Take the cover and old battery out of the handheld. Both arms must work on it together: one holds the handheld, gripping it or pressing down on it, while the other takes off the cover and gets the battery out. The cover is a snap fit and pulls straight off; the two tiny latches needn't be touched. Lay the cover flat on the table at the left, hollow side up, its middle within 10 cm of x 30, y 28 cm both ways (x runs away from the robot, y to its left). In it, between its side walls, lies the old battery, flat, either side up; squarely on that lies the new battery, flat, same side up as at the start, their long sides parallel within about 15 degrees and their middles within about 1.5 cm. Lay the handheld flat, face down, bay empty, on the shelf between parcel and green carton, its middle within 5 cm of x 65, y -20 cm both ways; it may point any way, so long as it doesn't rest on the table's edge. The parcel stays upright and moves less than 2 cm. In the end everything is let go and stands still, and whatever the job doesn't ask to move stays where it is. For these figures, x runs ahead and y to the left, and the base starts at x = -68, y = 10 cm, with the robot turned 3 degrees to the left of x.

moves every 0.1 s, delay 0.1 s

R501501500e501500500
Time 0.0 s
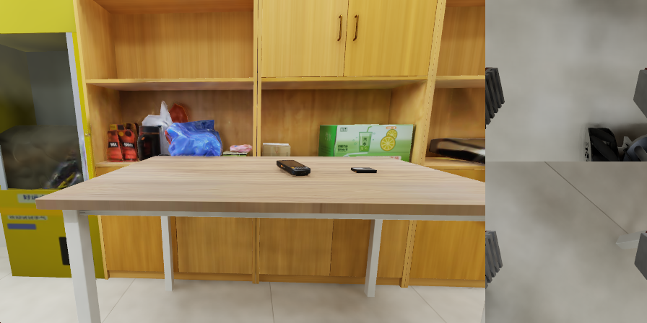C510 R597636324498581558580466550070e628634257 L396636340498596528600501504070e391627289 E500510

R505503500498500501500e504498499
R511507497495501501500e509496498
R517510495492502501500e513494497
R522513493490503502500e518491495
R527514491488504503500e522488491
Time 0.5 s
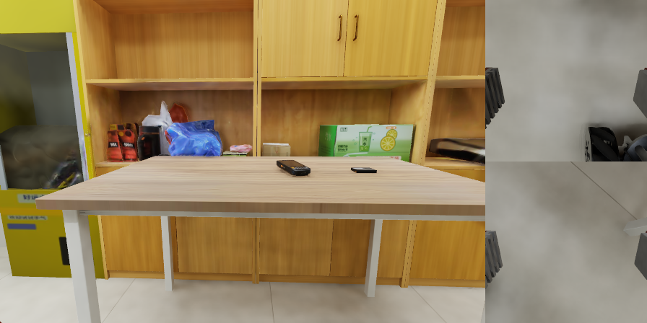C510 R603641322498587550581473551070e633632255 L396636339498596528600501504070e391627289 E500510

R532513488487504504500e524485490
R536511485486506505500e526483488
R539507483485508506500e529479487
R540502481486509508500e530475486
R542495480487510509500e530472484
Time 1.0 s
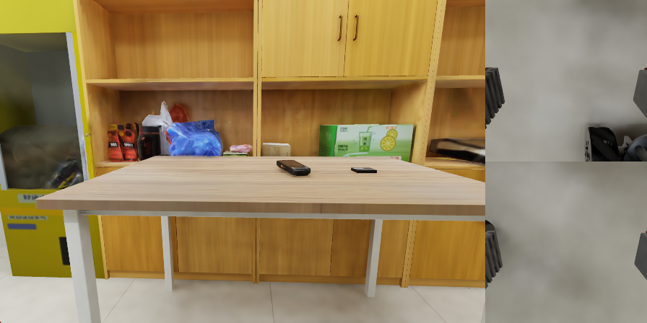C510 R625647312492597521590498544070e649620248 L396636339498596528600501504070e391627289 E500510

R543488480487511510500e530467485
R542480481489513511500e529463485
R541471483491514512500e527461484
R540462485494514513500e525457485
R538454489497515513500e522455485
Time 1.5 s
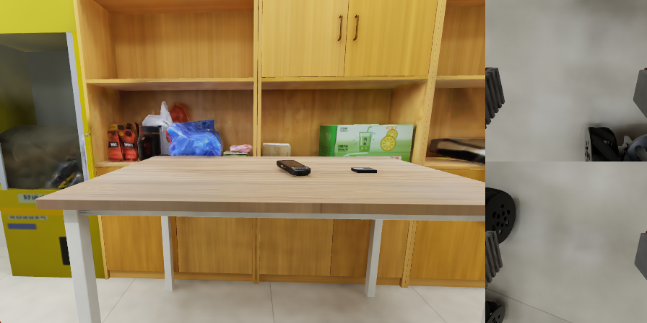C510 R646637303476597505595523520070e663602241 L396636339498596528600501504070e391627289 E500510

R535447492499516513500e519452487
R532439496502515512500e516451489
R529432499505514512500e512450491
R526427502507514512500e508449492
R522424504509513511500e505449493
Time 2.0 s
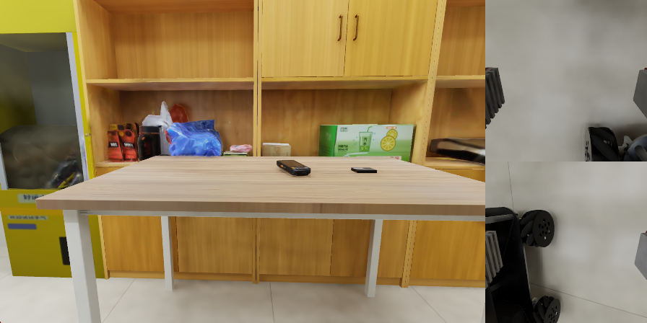C510 R665601300454586519587549491070e672573234 L396636339498596528600501504070e391627289 E500510

R518421504511511509500e501452495
R514419504512510508500e498452496
R510419505513509507500e496455498
R506422504514507506500e493459499
R502426502514505505500e492462499
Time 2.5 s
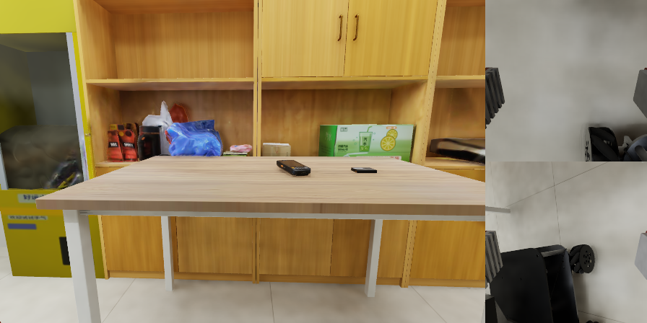C510 R673558302447571546576564488070e671548232 L396636339498596528600501504070e391627289 E500510

R498430501514504504500e491466500
R496437501513503504500e490470501
R495445500512502503500e491474502
R494454499510502502500e492479501
R494464499508501501500e493483501
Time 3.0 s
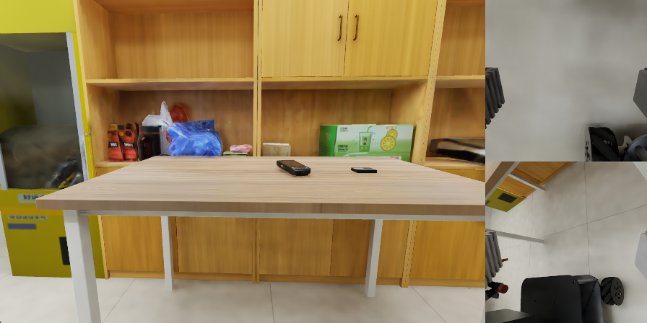C510 R671526302446555563570571498070e666533233 L396636339498596528600501504070e391627289 E500510

R496474499506500501500e494488502
R497485499504500501500e497493502
R498495500e499499501
hold
hold
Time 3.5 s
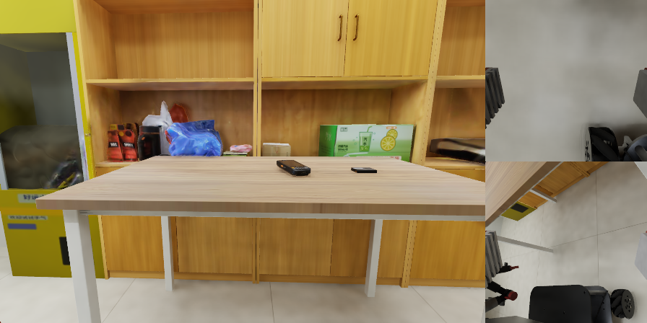C510 R670518302446551567569572501070e664528233 L396636339498596528600501504070e391627289 E500510

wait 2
R500494500 L500499500
R500488500 L500497500
R500487500 L500496500
R500487501 L500495500
R499486501499499499500e483471532 L500496500
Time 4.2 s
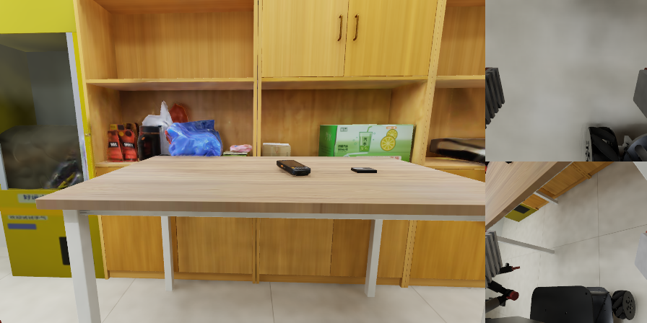C510 R670514302446550567569572502070e662522237 L396635340498596528600501504070e391626290 E500510

R499486501e482473535 L500496500
R498487502 L500496500e491492495
R500488501 L500496500e488490489
R501489500 L494496501502501501500
R500491500 L488498503505501501500
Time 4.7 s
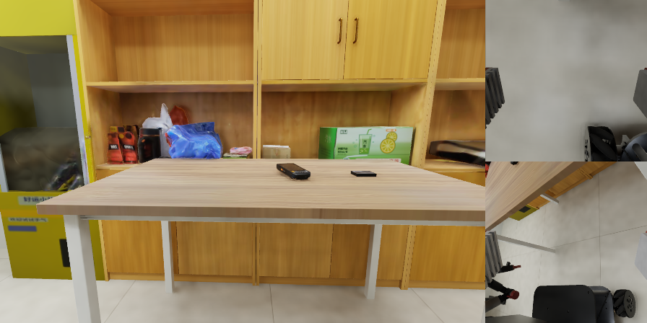C510 R669515301446551567570572502070e656519246 L395641339498596530600501503070e388632287 E500510

R500492500 L486499503505501501500
R500492500 L486500503505501501500
R500492500 L487500504506502501500
R500493500 L489500503505501500500
R500493500 L488498501504501500500
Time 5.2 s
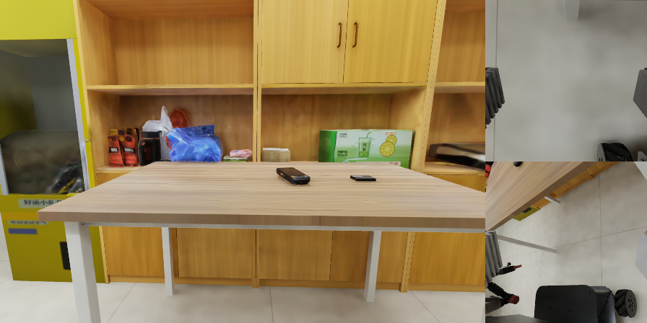C510 R671508299446551567570572501070e657512244 L390638342498592539600502499070e382629278 E500510

R500492500 L487497501504501501500
R500491500 L487497501504501501500
R500492500 L487497502504502500500
R500492500 L486497501504501500500
R500493500 L488498501504501501500
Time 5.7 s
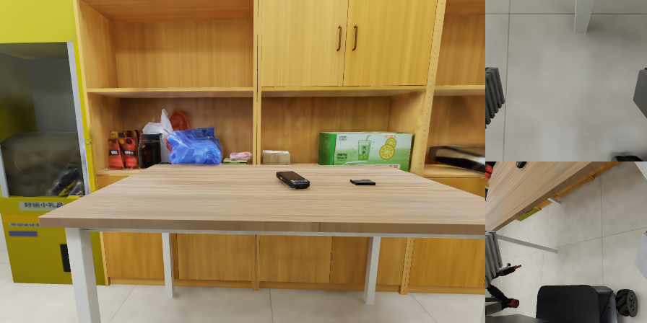C509 R671510306444551565570572504070e660514251 L383643341497588547600503501070e380634266 E500510

R500493500 L489497500504501501500
R500492500 L488495499504501500500e503497486
R500491500 L487494499503502500500e504496487
R500492500 L488494499503501500500
R500492500 L488494499504501500500
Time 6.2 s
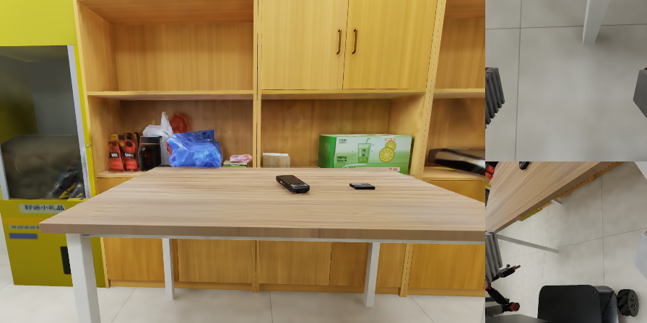C510 R669512300447551567570572501070e655516245 L375646345499585553600505494070e375637262 E500510

R500493500 L490496499503501500500
R500487500 L481488496505502500500
R500480500 L472480494508504500500
R500477500 L472475490507504500500
R500477500 L474473487506503500500
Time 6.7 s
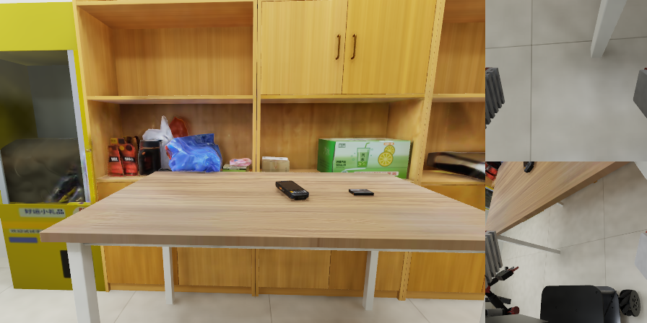C509 R670507301446551567570572502070e657511247 L363641341502577563599506490070e375634248 E500510

R500477500 L477471486505503500500e499477483
R500477500 L480470486504503499500e498477488
R500478500 L483468486504503499500
R500478500 L485467484503504499500
R500478500 L488465484501503499500
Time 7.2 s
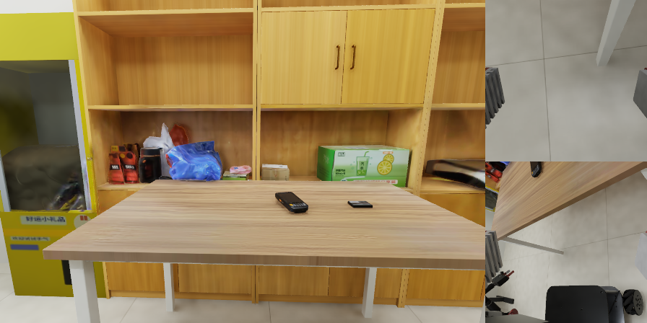C509 R668509304445551566570572502070e656513249 L351638333507572569599506484070e371634240 E500510

R500477500 L490464485501503500500
R500477500 L491464485501503500500
R500477500 L493464485499502499500
R500478500 L495463485498502499500e489472507
R500478500 L497462486498502499500e489472509
